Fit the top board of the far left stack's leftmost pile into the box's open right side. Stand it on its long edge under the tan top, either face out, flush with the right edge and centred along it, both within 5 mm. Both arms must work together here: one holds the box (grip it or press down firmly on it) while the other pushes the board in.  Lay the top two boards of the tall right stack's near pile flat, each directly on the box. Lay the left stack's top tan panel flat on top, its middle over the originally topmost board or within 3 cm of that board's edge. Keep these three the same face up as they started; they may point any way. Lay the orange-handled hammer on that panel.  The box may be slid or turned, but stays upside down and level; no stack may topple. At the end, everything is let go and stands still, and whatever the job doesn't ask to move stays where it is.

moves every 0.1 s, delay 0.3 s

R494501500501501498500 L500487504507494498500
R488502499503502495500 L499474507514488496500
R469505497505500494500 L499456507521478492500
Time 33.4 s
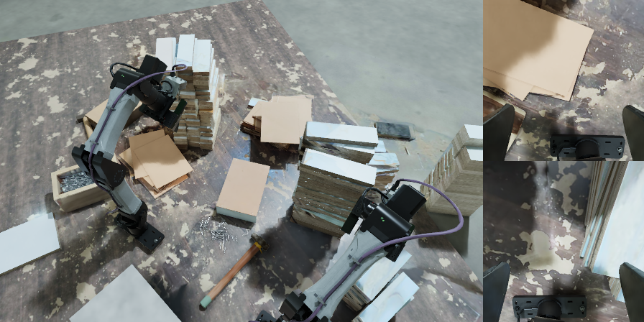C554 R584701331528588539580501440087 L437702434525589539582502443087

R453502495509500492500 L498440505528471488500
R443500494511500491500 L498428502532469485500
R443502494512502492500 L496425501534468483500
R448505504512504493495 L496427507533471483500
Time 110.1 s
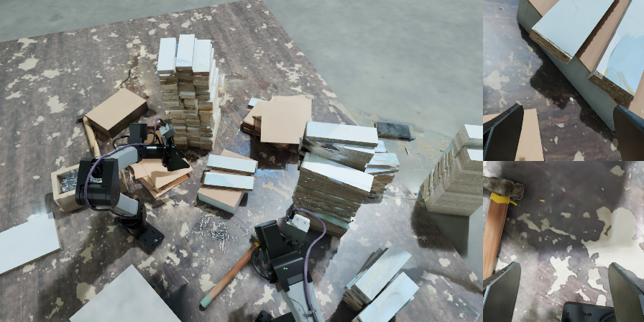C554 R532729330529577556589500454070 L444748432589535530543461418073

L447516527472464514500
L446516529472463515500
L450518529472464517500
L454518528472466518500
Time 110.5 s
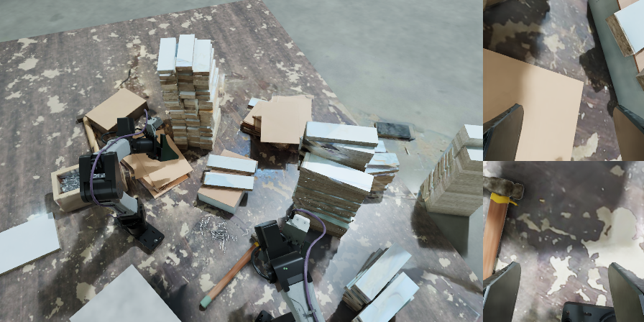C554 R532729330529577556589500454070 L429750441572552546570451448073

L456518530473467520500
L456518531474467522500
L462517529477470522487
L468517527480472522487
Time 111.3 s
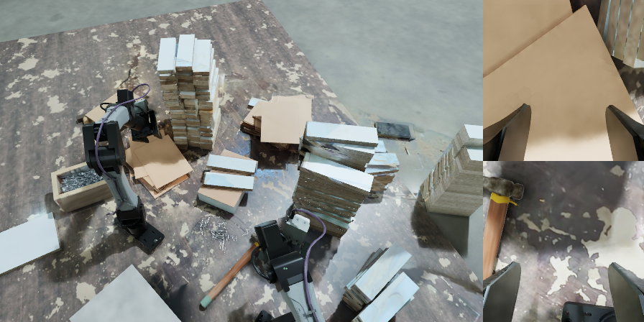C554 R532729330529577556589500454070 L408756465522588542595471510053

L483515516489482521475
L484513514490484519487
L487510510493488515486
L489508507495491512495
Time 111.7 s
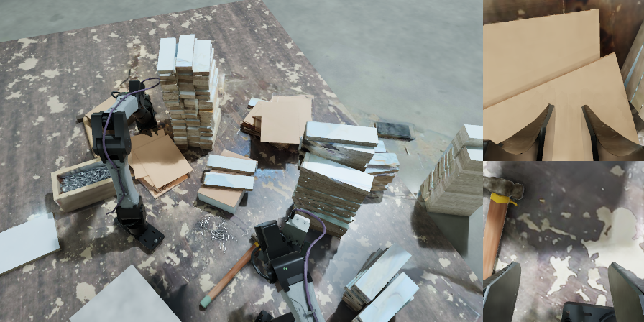C554 R532729330529577556589500454070 L406760475502594535596488525015

L491506501496493509500
L492505498497494507500
L493503498499495505500
L493501499501497504500
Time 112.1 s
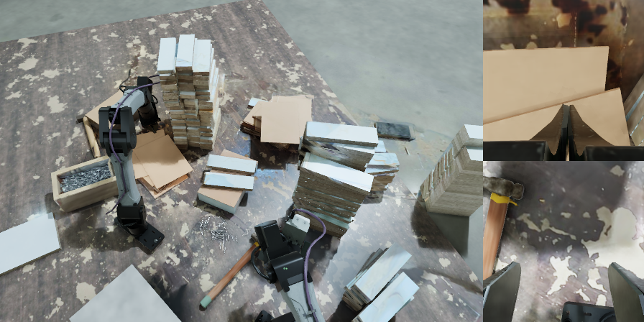C554 R532729330529577556589500454070 L405761479493595530595497531000

L493501499501497504500
L493501499501497504500
L493502497500497504500
L493502497500497504500
L493502497500497504500
L493502497500497504500
L493502497500497504500
L493501497500497504500
L494501498500497503500
L496499500501497502500
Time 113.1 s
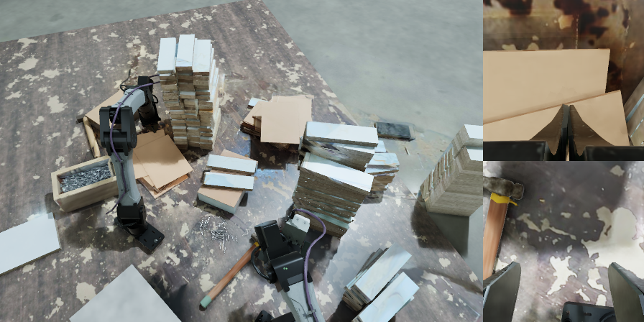C554 R532729330529577556589500454070 L405762479492595530595498531000

L497499500501498502500
L497499500
L497499500
L498499500
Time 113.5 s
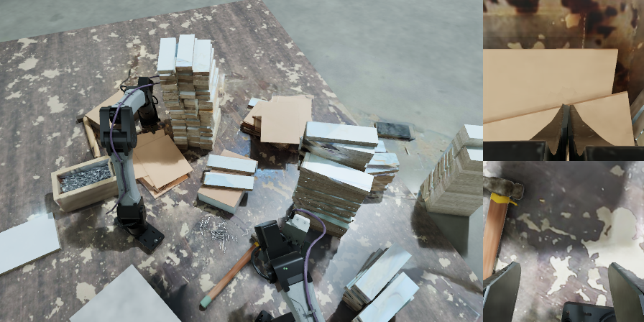C554 R532729330529577556589500454070 L404762478490595529595500532000

L498499500
L498498501
L499498501
L499498501
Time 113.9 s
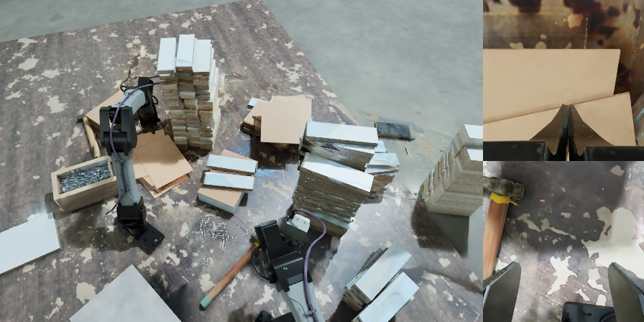C554 R532729330529577556589500454070 L404762478490595529595501533000

L499498501
L499498501
L501502505506497492500
L503505508511494484500
L505515508510495483500
L505518512509495485500
L507513516509498490500
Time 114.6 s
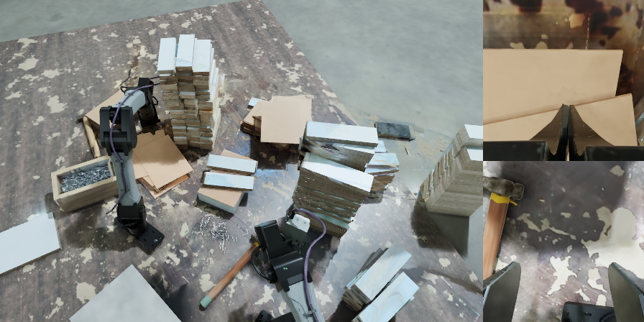C554 R532729330529577556589500454070 L404766477492596528594498534000

L508511514507500494500
L506507512507500499500
L505504509507499502500
L510505501506499502500
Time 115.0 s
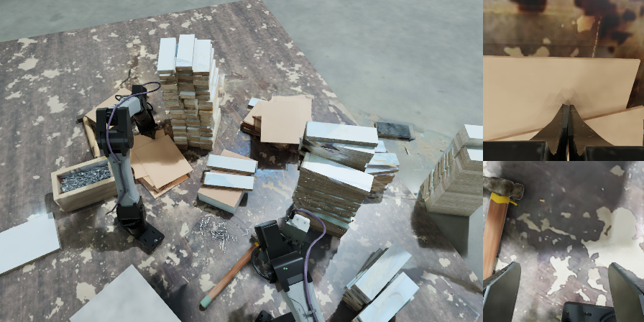C554 R532729330529577556589500454070 L403769477499594533591488539000

L515506494504499501500
L520506486
L523507479
L524507474
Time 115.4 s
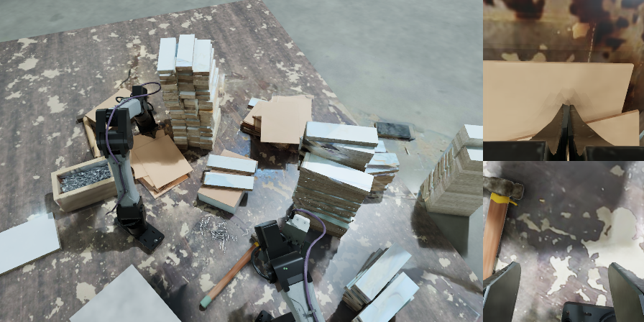C554 R532729330529577556589500454070 L403769478496592538591488539000

L523507472498500498500
L521507472497500498500
L519507473497500499500
L515504476495501499500
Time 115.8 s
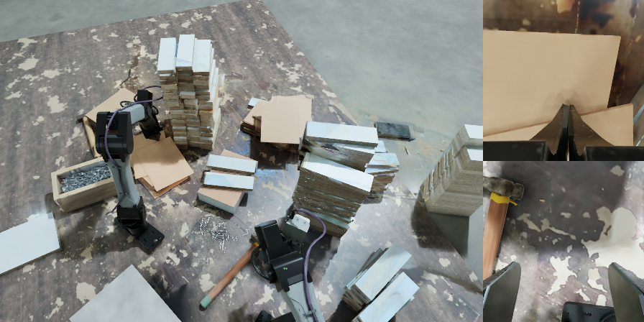C554 R532729330529577556589500454070 L409769472497591541591486538000

L511501478493501499500
L503496480492501500500
L496491480492501501500
L496482476491502502500
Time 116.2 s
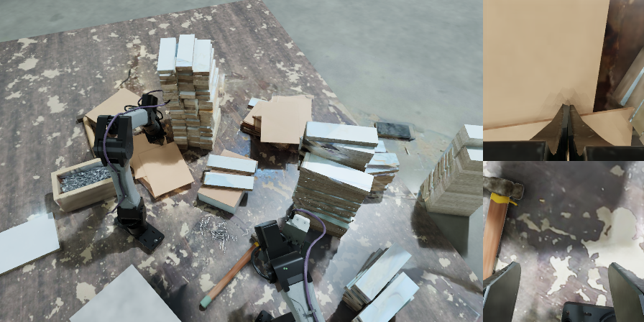C554 R532729330529577556589500454070 L413769468497591541592486537000

L497474475491503503500
L495466473497503509500
L490463471502503514500
L489470456504506521500
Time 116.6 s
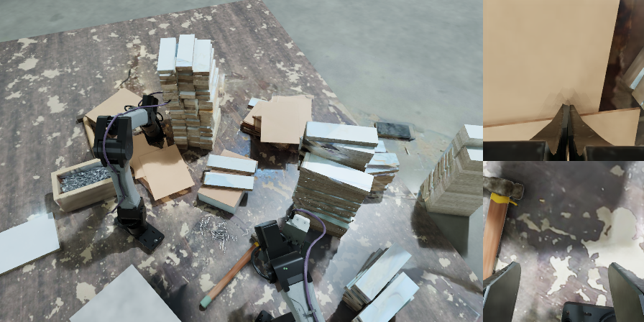C554 R532729330529577556589500454070 L413768462497595532592490539000

L488483440502508526500
L491494433499512531500
L494496438499516533500
L497495448501520534500
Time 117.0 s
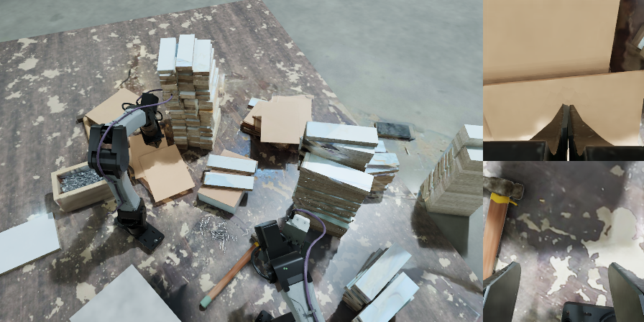C554 R532729330529577556589500454070 L412758451485591538594502534000

L497494453501522534500
L497493459502521533500
L497493464503521532500
L495495467503521533500
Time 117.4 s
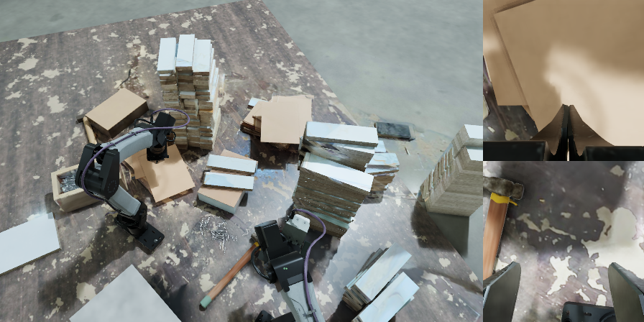C554 R532729330529577556589500454070 L416758432469584544595529513000

L494497468503522534500
L493496470504523532500
L493495472505524531500
L492495475506525530514
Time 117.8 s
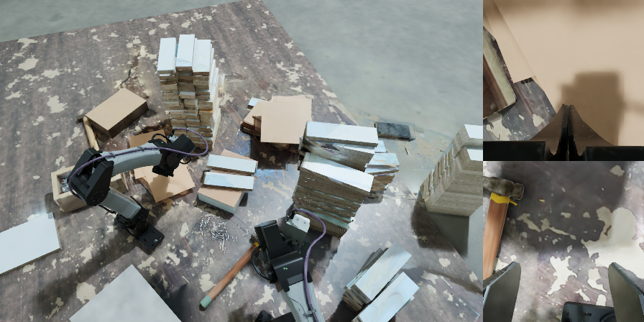C554 R532729330529577556589500454070 L420759421461573556583554487000

L493495477507525530506
L493495479508526529509
L493494480509527527500
L493492482510528526522
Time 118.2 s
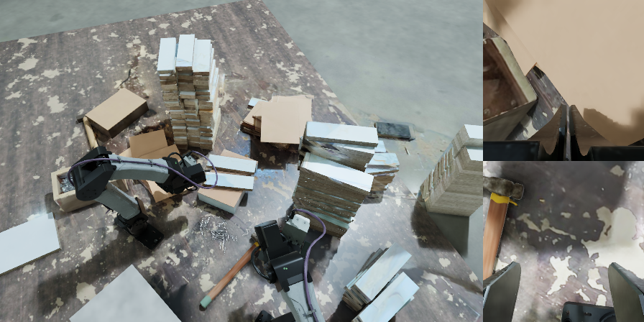C554 R532729330529577556589500454070 L423760411465561571560573466009

L493491484511528525518
L491493485508524524524
L488495485506520523514
L488494491505514519513
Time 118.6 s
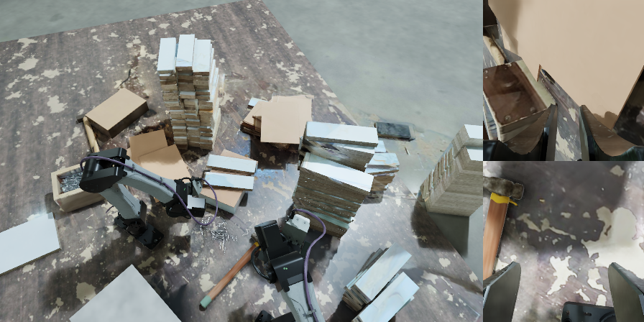C554 R532729330529577556589500454070 L425762403479551584529585456028

L487493495505510516505
L486491500504504513500
L487490502504502511500
L492489503503501507500
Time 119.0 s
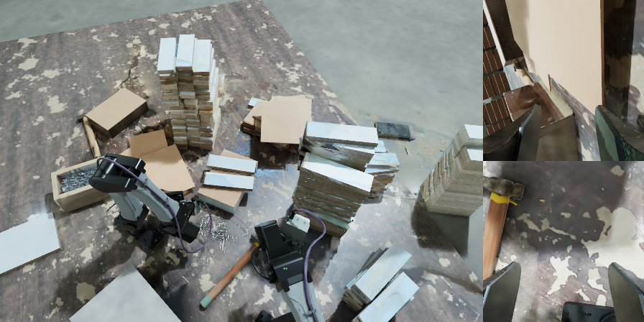C554 R532729330529577556589500454070 L426763399491545589508589455046

L498490503503501505500
L498489503503501505500
L498490503503501505500
L498490503503502505500
L498490503503502505500
L498489503503502505500
L498489503503501505500
L498490503503501505500
L498490503503502505500
L498489503503502505500
L498490503503502505500
L498490503503501505500
L498489503503501505500
L498489503503502505500
L496500499501500503500
L493510496499498501500
L492516494500498501500
L491520492501499503500
L494514499504503505500
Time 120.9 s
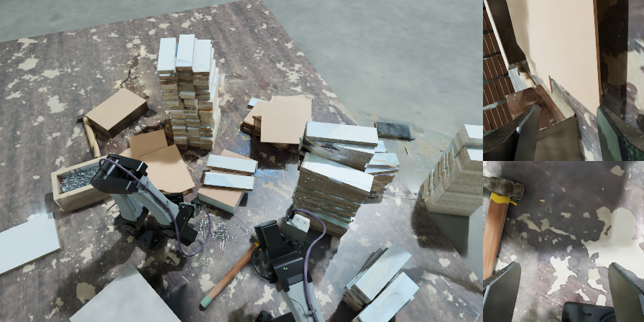C554 R532729330529577556589500454070 L426764398492545589508589455046

L498507506507506507500
L500501513506505505500
L503496518505506503500
L501493521504505503500
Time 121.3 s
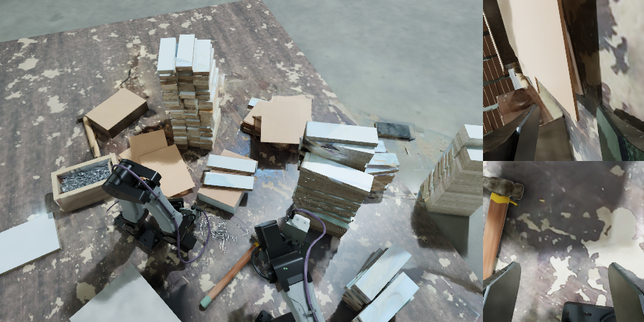C554 R532729330529577556589500454070 L425770397492544589505590456046

L500492522504504504500
L500492520505504505500
L499493519505504505500
L497492514504503505500
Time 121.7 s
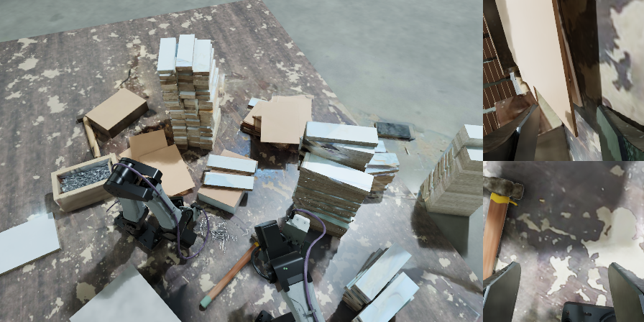C554 R532729330529577556589500454070 L425771401493544590506590457046

L497492511504502504500
L499492507504503504460
L498493506504503504460
L498493505504503504472
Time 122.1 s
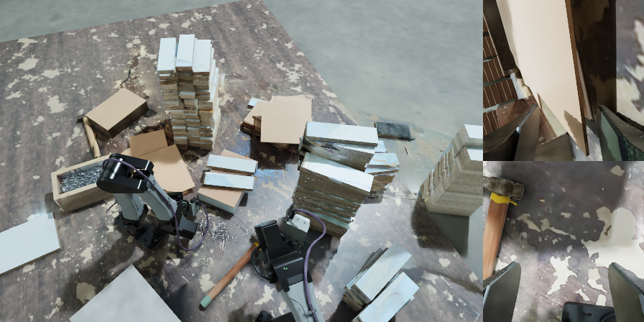C554 R532729330529577556589500454070 L424771405492544590506590457046

L497496503502501503488
L497498502501500503489
L497499501500500503489
L495486502501501508490
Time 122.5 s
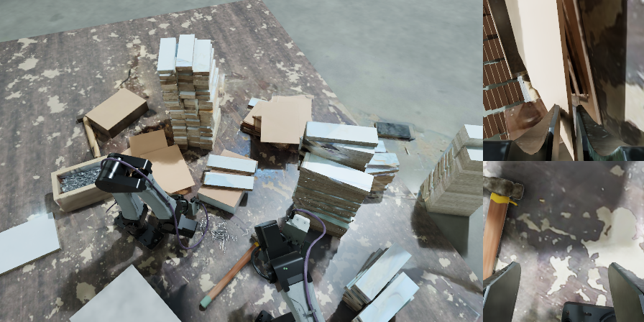C554 R532729330529577556589500454070 L424769406494540592504592460012

L494472503502502513490
L493458505502501514490
L492449505501501514491
L491446505501500512492
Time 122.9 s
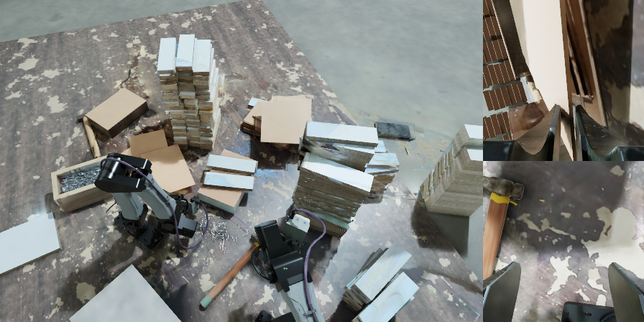C554 R532729330529577556589500454070 L424767407494538592502592462011

L489446505500500512494
L488448504500500512495
L488449504499500512500
L498457500495503509500
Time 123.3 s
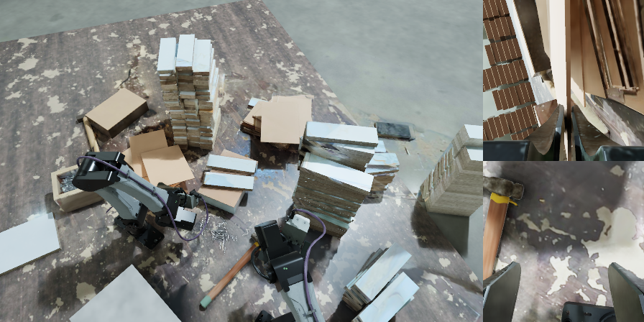C554 R532729330529577556589500454070 L425753408495537593502593463004

L508462498492506505500
L535462495496516503500
L556461494502524502498
L568469494510527503498
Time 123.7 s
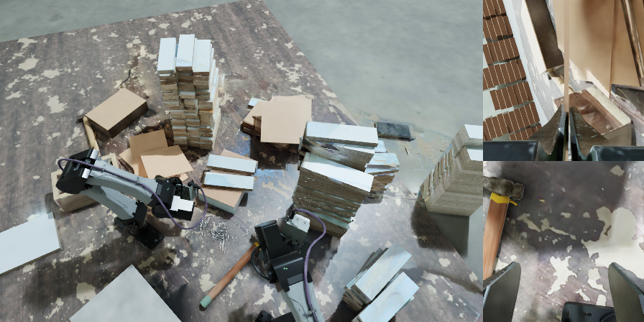C554 R532729330529577556589500454070 L427742408497542590505590458003

L575477494517526500498
L579485492517525499498
L582490488515525497498
L579494483511526497498
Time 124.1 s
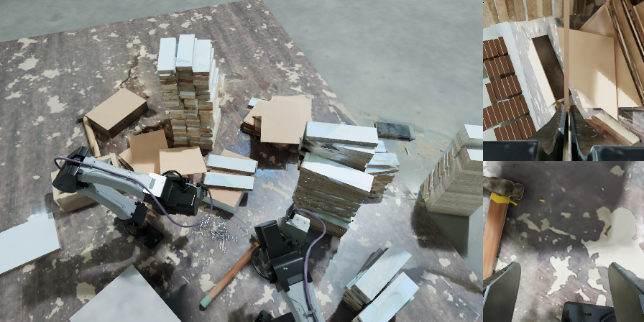C554 R532729330529577556589500454070 L443736406518543588495590457003

L577495479509526498498
L558501486506519497498
L540508494504512496498
L522514501503506496498
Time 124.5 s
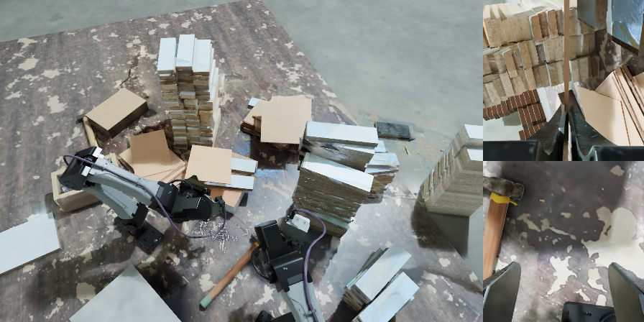C554 R532729330529577556589500454070 L465738402540536584483593468003

L515518503502503496498
L510524502500503498514
L507529501499503501506
L505528500499503501507
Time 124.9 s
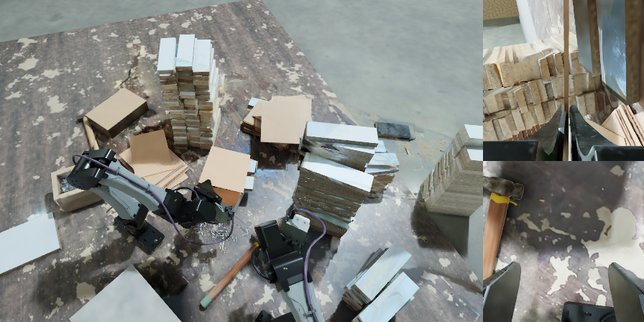C554 R532729330529577556589500454070 L473742401548532582482595474003

L506522500
L506518500499501496511
L506517500499501496508
L505516500500501497510
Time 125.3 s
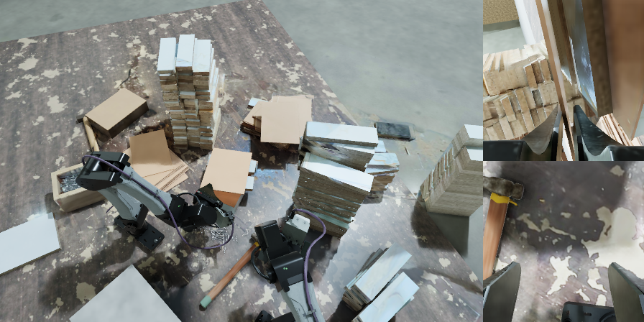C554 R532729330529577556589500454070 L473752401548534581477594474011

L504515500500500497506
L503511501500500498506
L502507501500500498500
L502504501
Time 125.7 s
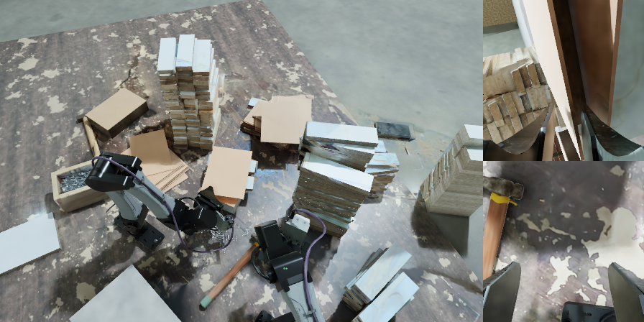C554 R532729330529577556589500454070 L472758401548535580476594474024

L501505501
L502501500500500498500
L503497499500499496500
L503497499500499496500
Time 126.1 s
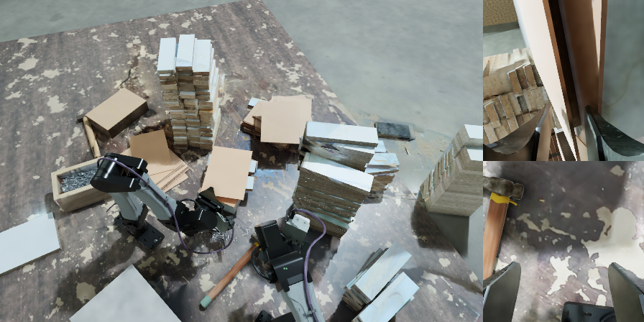C554 R532729330529577556589500454070 L473759401549533581478594474026

L503497500500499496500
L502497501500499496500
L502497501500499496500
L503497500500499497500
L502497500500499497500
L502498500500499497500
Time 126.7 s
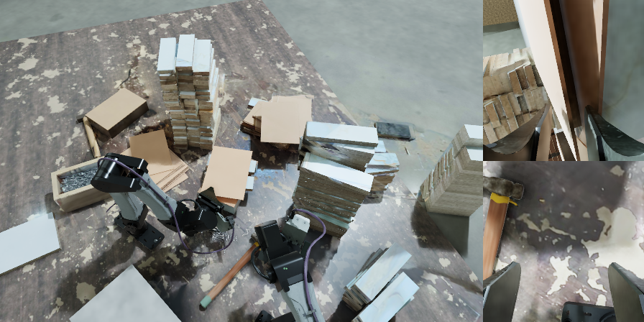C554 R532729330529577556589500454070 L473759401549533581479594474026

L502498500500499497500
L502498500500499497500
L502498500500499497500
L502498500500499497500
L502498500500499497500
L502498500
L501498501
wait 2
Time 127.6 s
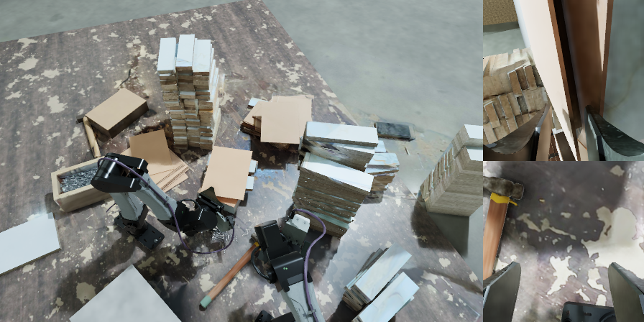C554 R532729330529577556589500454070 L474759401549533581480594474026

hold
hold
L495497497501498500500
L490495493501496499500
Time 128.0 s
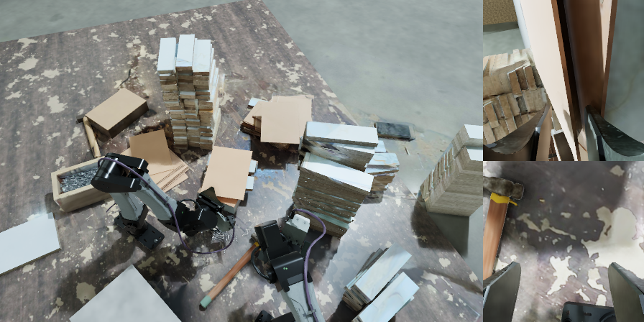C554 R532729330529577556589500454070 L474759401550532581481595474026

L480495486502496500500
L474495480502496502500
L474489478503498503505
L474485480504498504505
L477476484502499506500
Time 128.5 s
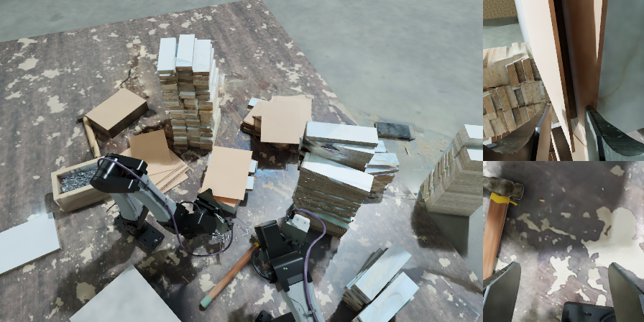C554 R532729330529577556589500454070 L470759397549531582483595474026

L480469487499500509500
L482460498495497506500
L482457505491495503500
L479465514483491499500
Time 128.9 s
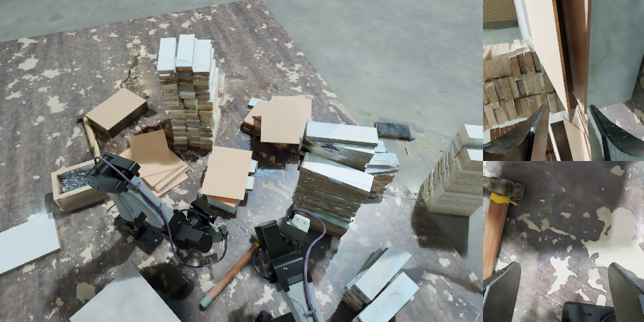C554 R532729330529577556589500454070 L468754389550532580483595473031

L478473519477488496500
R496505507503506500500 L476479523473485493500
R493510514506511500500 L476482521470485490500
R481520519508514500500 L476482518469486487500
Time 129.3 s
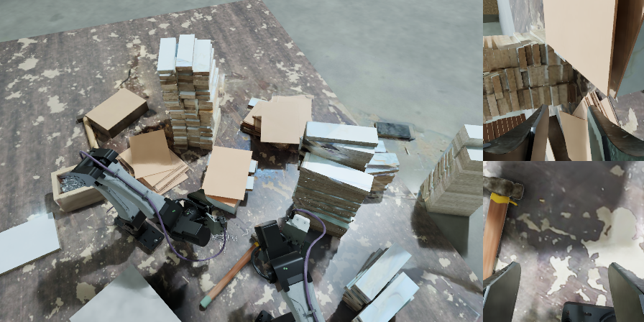C554 R532729330529577556589500454070 L466741391547539579496590457031

R473526523509516500500 L476482516469486485500
R464524527511517502500 L476481514469486484500
R461518531513518504500 L477481512470486482500
R461520530513517504500 L478480509471486480500
